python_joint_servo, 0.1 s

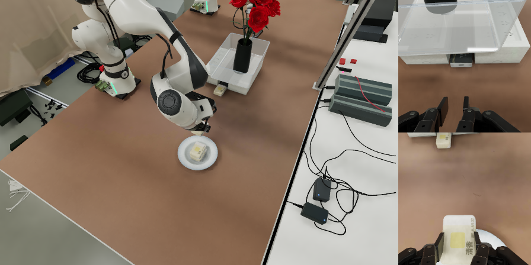R joints -17 26 -7 -106 33 116 -131, 572 -663 138, -1 50 -87, 100 -1 -1, 46. L joints 24 47 -56 -127 -18 173 92, 491 142 73, 1 -65 -76, -100 -2 1, 28. Camera 855 -1141 872, -30 50 -81, 87 49 -2
right.servo_j([-0.295, 0.450, -0.113, -1.855, 0.581, 2.024, -2.280])
right.gripper.move(0.046)
left.servo_j([0.421, 0.815, -0.982, -2.220, -0.313, 3.016, 1.602])
left.gripper.move(0.028)

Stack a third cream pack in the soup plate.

right.servo_j([-0.350, 0.565, -0.123, -1.686, 0.560, 1.942, -2.331])
